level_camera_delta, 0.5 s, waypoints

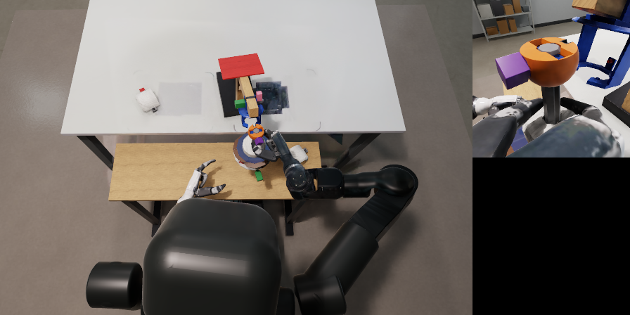R 56 874 408, -88 35 32, 36 6 93, 16, tips -2 94 167, 6 135 172, -6 102 117, -26 105 118, -44 107 116. L -57 1055 365, 92 3 39, -39 -4 92, 85, tips -7 56 180, -6 158 187, 9 98 122, 27 101 123, 45 104 119. Camera 1085, 0 93 37, 100 0 0

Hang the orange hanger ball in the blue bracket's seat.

R497498514503499499484t500499500i500500500r500500500l500500500 L500500500500500500505t500500500i500500500
